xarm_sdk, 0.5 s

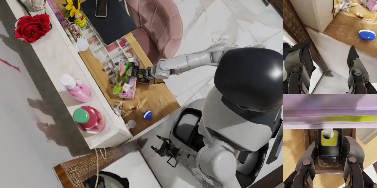R 485 -59 27, 44 15 -89, 33 -95 0, 41. L 227 270 112, 94 0 -34, 0 -100 0, 57. Camera 285 322 1508, 10 -18 -98, -88 -48 0
right.set_servo_cartesian([484.9, -59.1, 27.4, 179.8, -27.5, 19.1])
right.set_gripper_position(290)
left.set_servo_cartesian([227.1, 270.0, 112.3, -179.9, -70.4, 0.2])
left.set_gripper_position(405)

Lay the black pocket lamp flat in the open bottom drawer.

right.set_servo_cartesian([485.0, -58.7, 28.9, 180.0, -27.7, 19.1])
right.set_gripper_position(397)
left.set_gripper_position(412)
